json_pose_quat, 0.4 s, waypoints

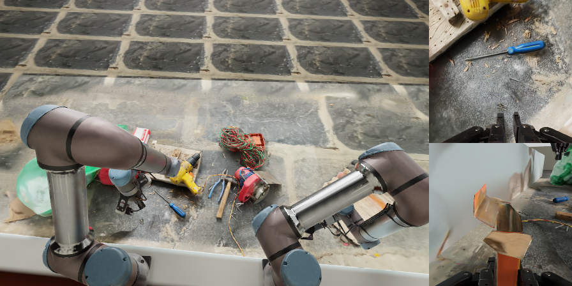R 228 -414 69, -31 86 -41, 94 34 0, 27. L 311 320 222, 0 0 -100, -77 -64 0, 14. Camera -93 -15 1308, 57 -1 -82, 1 -100 2
{"right": {"position": [0.228, -0.414, 0.069], "rotation": [0.446, -0.482, -0.686, -0.312], "gripper": 0.027}, "left": {"position": [0.311, 0.320, 0.222], "rotation": [0.000, 0.906, -0.424, 0.001], "gripper": 0.014}}

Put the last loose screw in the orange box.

{"right": {"position": [0.229, -0.414, 0.057], "rotation": [0.445, -0.482, -0.687, -0.312], "gripper": 0.007}, "left": {"gripper": 0.018}}
